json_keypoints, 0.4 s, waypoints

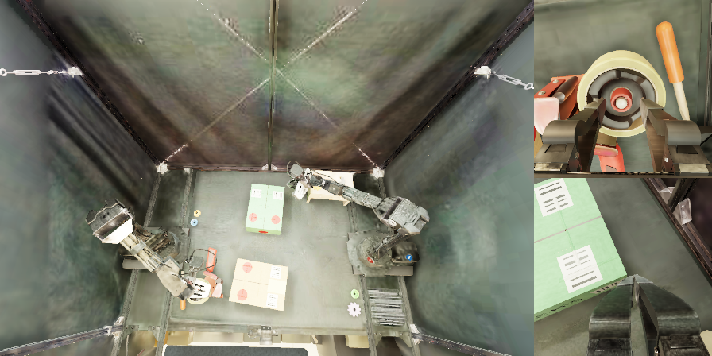R 296 -92 122, 30 63 -71, 90 -44 -1, 0. L -173 295 71, 0 0 -100, 16 99 0, 36. Camera -175 8 1137, 44 0 -90, 2 -100 1
{"right": {"points": [259.4, -168.1, 207.5, 287.0, -87.7, 122.2, 304.9, -96.6, 122.0]}, "left": {"points": [-172.6, 294.2, 191.3, -168.5, 322.6, 71.4, -177.2, 267.0, 71.2]}}

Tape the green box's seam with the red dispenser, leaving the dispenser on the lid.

{"right": {"points": [259.5, -168.2, 207.5, 287.1, -87.8, 122.2, 305.0, -96.7, 122.0]}, "left": {"points": [-171.6, 293.1, 184.1, -168.9, 319.3, 64.2, -177.0, 268.0, 64.1]}}
